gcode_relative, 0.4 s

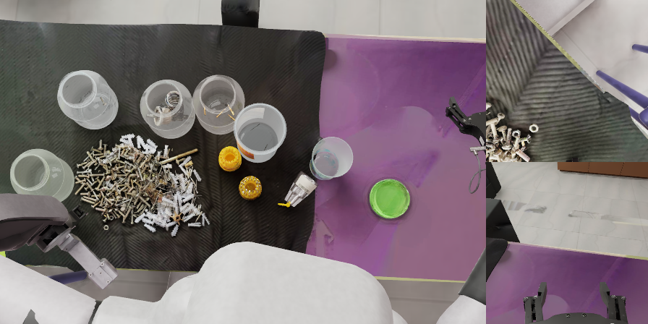R 474 -316 217, 80 23 -56, 27 -96 0, 70. L 124 430 8, 8 10 -99, -82 58 -1, 0. Camera 108 55 1270, 17 3 -99, 18 -98 0

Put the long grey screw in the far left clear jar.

T2 G91 G1 X4.5 Y6.1 Z15.7 A-3.0 B2.0 C-0.2 S10.0
